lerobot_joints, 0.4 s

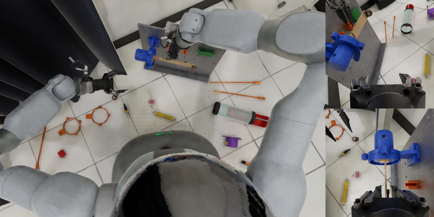R joints 54 75 -113 84 92 -30 -24, 529 -26 362, 8 27 -96, 96 -27 1, 19. L joints 14 -22 50 -90 -20 -19 34, 444 174 292, 24 -75 -62, -92 3 -39, 71. Camera 123 19 1268, 18 -1 -98, -6 -100 0
{"right_j1.pos": 53.7, "right_j2.pos": 74.6, "right_j3.pos": -112.8, "right_j4.pos": 84.2, "right_j5.pos": 92.1, "right_j6.pos": -29.6, "right_j7.pos": -24.3, "right_grip.pos": 19, "left_j1.pos": 13.7, "left_j2.pos": -21.9, "left_j3.pos": 49.7, "left_j4.pos": -90.2, "left_j5.pos": -20.5, "left_j6.pos": -19.0, "left_j7.pos": 33.6, "left_grip.pos": 74}

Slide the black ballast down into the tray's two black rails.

{"right_j1.pos": 58.0, "right_j2.pos": 71.0, "right_j3.pos": -113.4, "right_j4.pos": 100.0, "right_j5.pos": 94.5, "right_j6.pos": -31.6, "right_j7.pos": -12.1, "right_grip.pos": 74, "left_j1.pos": 13.7, "left_j2.pos": -21.9, "left_j3.pos": 49.7, "left_j4.pos": -90.2, "left_j5.pos": -20.5, "left_j6.pos": -19.0, "left_j7.pos": 33.6, "left_grip.pos": 74}
